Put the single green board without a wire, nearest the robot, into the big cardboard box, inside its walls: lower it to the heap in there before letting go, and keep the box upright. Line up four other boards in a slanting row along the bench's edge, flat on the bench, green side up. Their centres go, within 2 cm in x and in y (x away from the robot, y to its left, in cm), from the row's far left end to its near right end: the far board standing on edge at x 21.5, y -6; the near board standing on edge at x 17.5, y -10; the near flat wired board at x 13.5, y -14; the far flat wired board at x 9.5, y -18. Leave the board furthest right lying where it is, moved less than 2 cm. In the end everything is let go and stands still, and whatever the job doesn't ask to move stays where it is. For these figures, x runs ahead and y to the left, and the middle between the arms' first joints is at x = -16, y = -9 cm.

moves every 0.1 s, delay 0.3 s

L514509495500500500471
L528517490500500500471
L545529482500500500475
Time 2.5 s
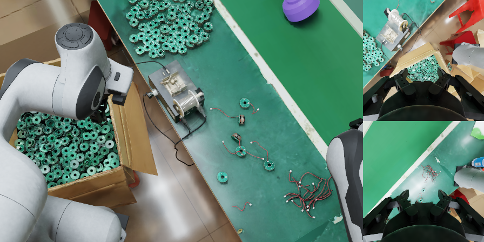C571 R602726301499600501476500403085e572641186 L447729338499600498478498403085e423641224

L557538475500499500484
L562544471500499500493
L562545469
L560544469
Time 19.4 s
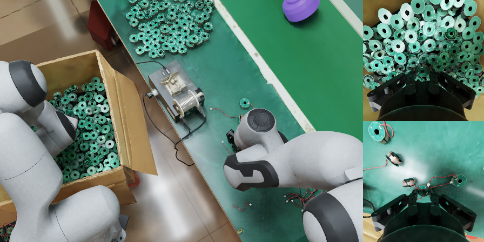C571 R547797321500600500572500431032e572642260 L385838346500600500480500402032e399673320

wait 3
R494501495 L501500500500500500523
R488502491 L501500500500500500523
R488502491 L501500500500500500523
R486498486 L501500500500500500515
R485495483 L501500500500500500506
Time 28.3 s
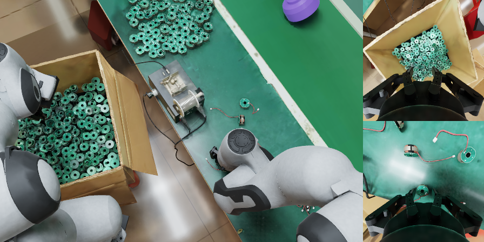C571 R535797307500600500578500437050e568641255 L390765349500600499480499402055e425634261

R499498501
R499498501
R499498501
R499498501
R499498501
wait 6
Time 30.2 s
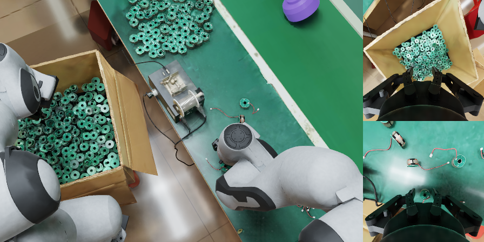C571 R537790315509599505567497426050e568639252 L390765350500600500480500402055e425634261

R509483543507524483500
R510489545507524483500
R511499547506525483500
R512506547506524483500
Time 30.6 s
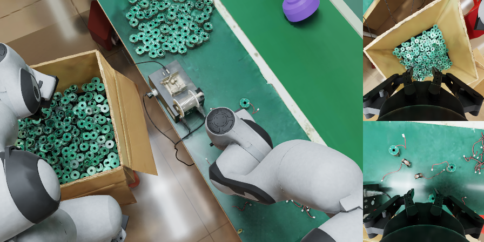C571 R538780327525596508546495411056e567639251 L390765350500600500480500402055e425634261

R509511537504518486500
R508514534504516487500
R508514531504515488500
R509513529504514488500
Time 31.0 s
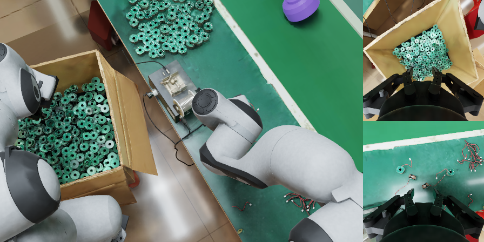C571 R541778337537593507528496404056e564642255 L390765350500600500480500402055e425634261

R508511527504512489500
R507512522503510489500
R506512518503509490500
R506513516503508491500
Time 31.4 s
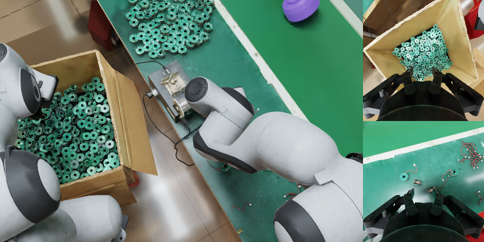C571 R542780343544590504516497401056e560646262 L390765350500600500480500402055e425634261

R506513514503508491500
R506513514503508491500
R506512513503507491500
R505510512503506492500
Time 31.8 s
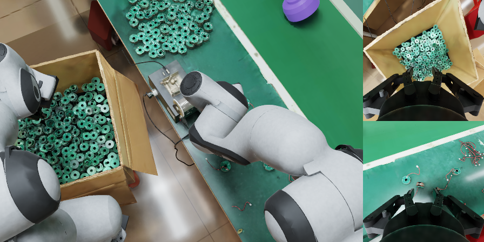C571 R543782347547588502509497400056e558650266 L390765350500600500481500402055e425634261

R505508510502504493500
R505506508502503493500
R505504506502503494500
R505504505502502494500
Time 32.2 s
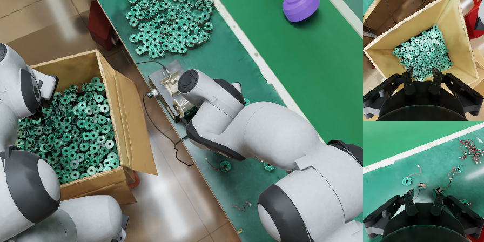C571 R543784348550587501505498400056e556652268 L390765350500600500481500402055e425634261

R505504505502502494500
R503504504501502495500
R501504503501501497500
R501503503
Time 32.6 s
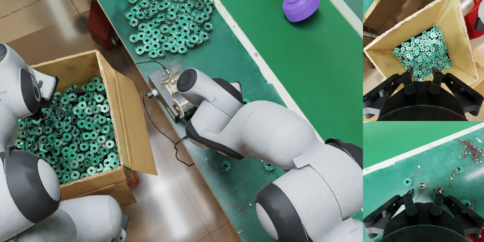C571 R544784349552585501503499400056e555653269 L390765350500600500481500402055e425634261

R501501502
hold
R501498499
R500498499
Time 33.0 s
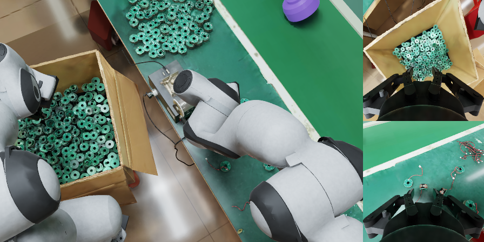C571 R544786350555584501503500400056e553655270 L390765350500600500481500402055e425634261

R500498498
R500498498
R500498498
R500498498
R500498498
R500498498
R504509499
R508518500
R508519500
R509523502
R507526503
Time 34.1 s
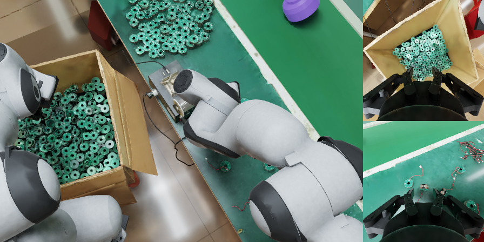C571 R545786350555583501502500400056e553655270 L390765350500600500481500402055e425634261

R506525504
R505524504
R503521503
R502518502
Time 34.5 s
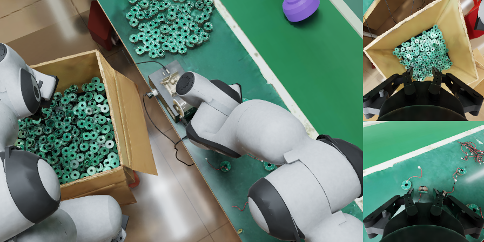C571 R547790350556583500503499400056e553656272 L390765350500600500481500402055e425634261

R502515502
R501513501
R501512502501500502485
R501511502501500502485
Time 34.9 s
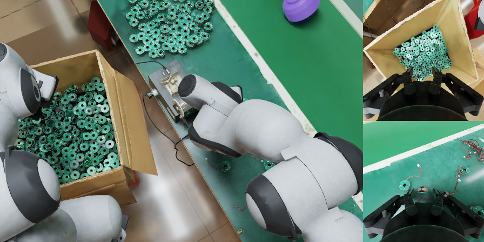C571 R548793349556583500503499400056e553658273 L390765350500600500481500402055e425634261

R500511503502500502489
R500511503
R500511503
R501509502
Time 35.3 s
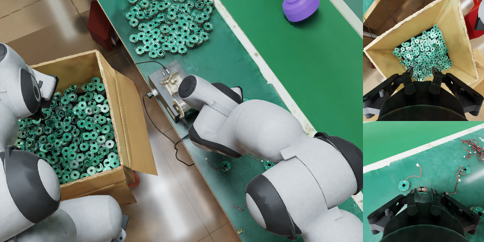C571 R549793349556583500502499400041e552658273 L390765350500600500481500402055e425634261

R501507502
R500503501
hold
hold
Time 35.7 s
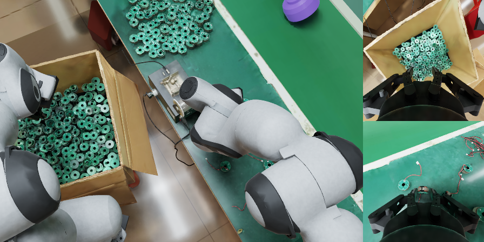C571 R549796350555583501503500400041e552658274 L390765350500600500481500402055e425634261

R499498501
R499498500500500500460
R499498500500500500460
R500498500500500500463
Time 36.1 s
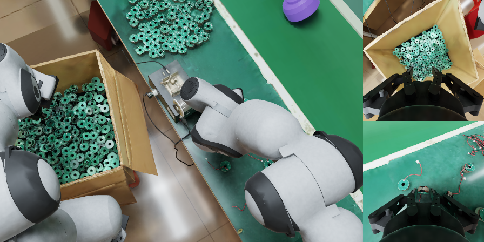C571 R549796350555584501502500400041e552659274 L390765350500600500481500402055e425634261

R500498500500500500467
R500498500500500500467
R500498500500500500467
hold
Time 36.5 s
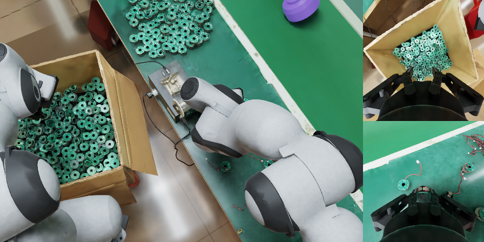C571 R549796350555584502502500400033e553658274 L390765350500600500481500402055e425634261

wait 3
R499492498499499508490
R499485495498499516490
R500486493497499515490
R503488491497499511490
R502493490497499506490
R497499489497499504490
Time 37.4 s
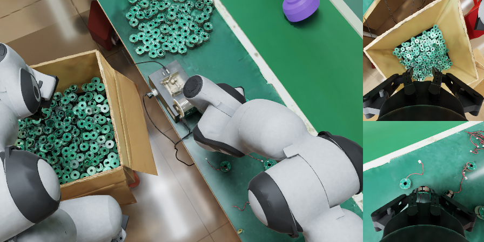C571 R548794351547588502503501400033e555657273 L390765350500600500481500402055e425634261

R495502490497499503490
R495503491497499503490
R498502494498499502490
R501500497
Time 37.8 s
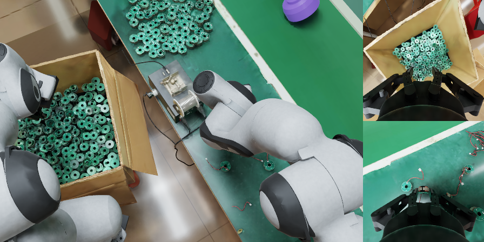C571 R549792350544590502503500400033e558654272 L390765350500600500481500402055e425634261

R502498500
R501498501
hold
hold
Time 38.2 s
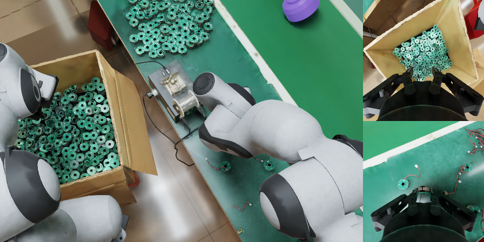C571 R549793349543590500504499400033e558654271 L390765350500600500481500402055e425634261

hold
hold
hold
hold
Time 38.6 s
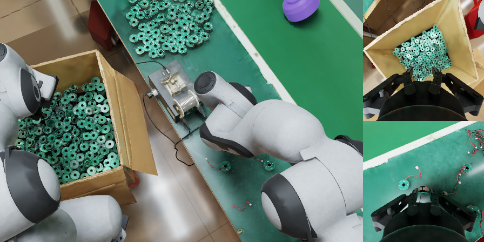C571 R549792349543590500504499400033e559653271 L390765350500600500481500402055e425634261

hold
R499494497499499508490
R496487495499499516490
R494481492498498522490
R493475490498498525490
R489476489498497526490
R484480488499497526490
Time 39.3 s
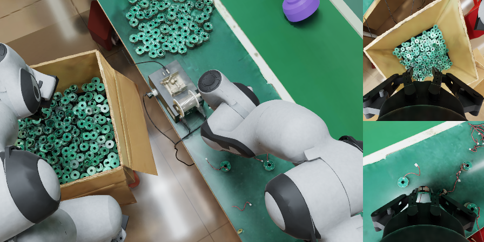C571 R546791348531595499504497400033e562651270 L390765350500600500481500402055e425634261

R479487486499496525490
R477494485499496525490
R476500485499496525490
R477503486499496525490
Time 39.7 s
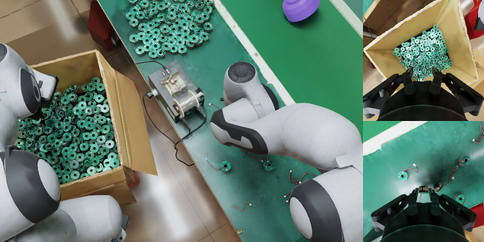C571 R542785346503600496507496400033e570646266 L390765350500600500481500402055e425634261

R479506487499497525490
R479507488498497525490
R479510489498497526490
R477514490498496526490
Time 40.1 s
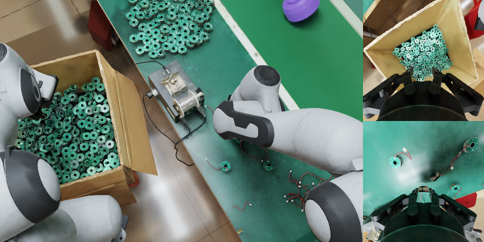C571 R535785341476597493510496401033e576645265 L390765350500600500481500402055e425634261

R476516491498496527490
R474517491497496528490
R473516491496496528490
R474514494496496527490
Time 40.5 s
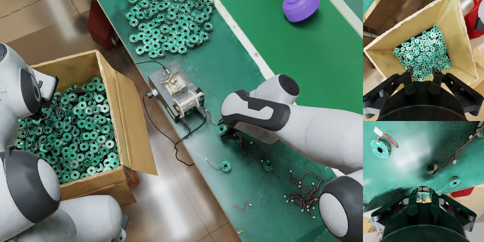C571 R530787337453588492513498401033e582647267 L390765350500600500481500402055e425634261

R476511499497497523490
R478509504498498521490
R480507506498498518490
R481505506498498517490
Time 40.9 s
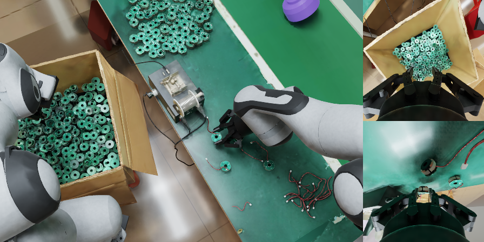C571 R526792331435575487517498401033e590652273 L390765350500600500481500402055e425634261

R482505506498499517490
R484503507499499514490
R487504507499499513490
R488504508499499514490
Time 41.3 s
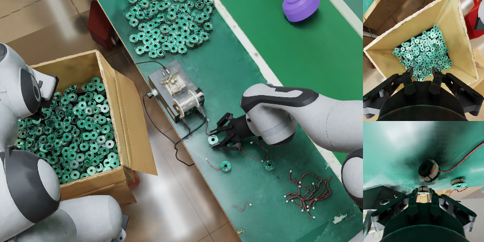C571 R524794330426566485519499402033e596657278 L390765350500600500481500402055e425634261

R489502508499499512490
R490501509499500510490
R491499509499500507490
R491499508499500506490
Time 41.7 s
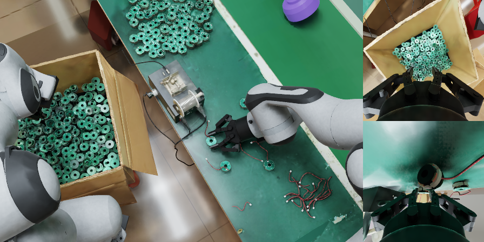C571 R523796330421560484520500402033e599661281 L390765350500600500481500402055e425634261

R491499508500500505490
R491499508500500505490
R492499506499500504490
R495500504499500503490
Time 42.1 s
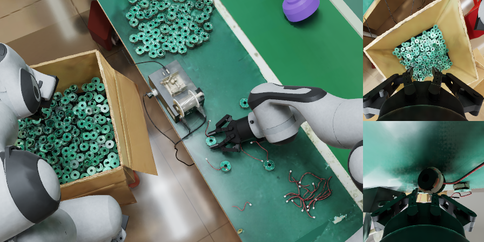C571 R522796331420558484519500402033e601663282 L390765350500600500481500402055e425634261

R497500502
hold
hold
R501499499
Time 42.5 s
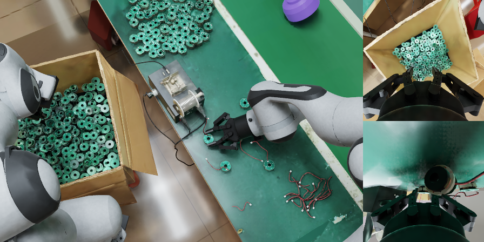C571 R520796332418554484519500402033e601665283 L390765350500600500481500402055e425634261

R502499499
R502499499
R502499499
R502499499
R502499499
R502499499
R502499499
R502499499500500499517
R502498499500500499517
R502498499500500499517
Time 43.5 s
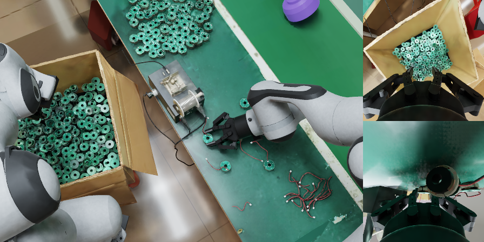C571 R520796332417554484519500402033e602665284 L390765350500600500481500402055e425634261

R501499498500500500510
R501499497
R501500497
R501501497
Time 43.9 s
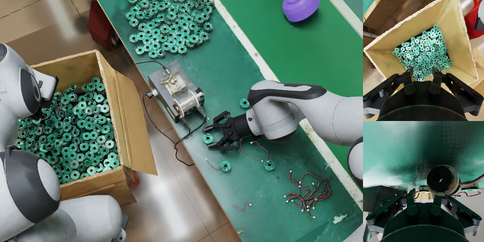C571 R520796333418554484519500402049e602665283 L390765350500600500481500402055e425634261

R500501498
hold
hold
hold
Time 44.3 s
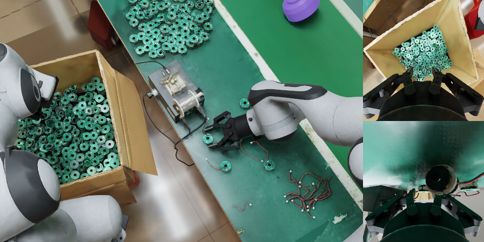C571 R520796332418554484519500402049e602664283 L390765350500600500481500402055e425634261

hold
R508496505500502494500
R516492510500504489500
R525486517499507481500
R530482521499509475500
R532478523499510471500
R530476524499510469500
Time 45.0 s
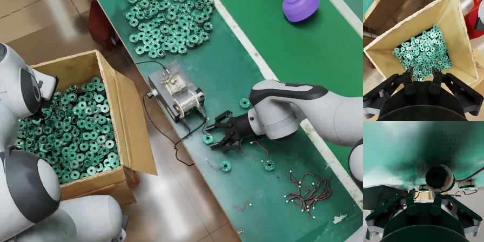C571 R523794334420558486516499401049e599661281 L390765350500600500481500402055e425634261

R530477525499510469506
R530479526500511469506
R530483528500512470500
R531487530500512471500
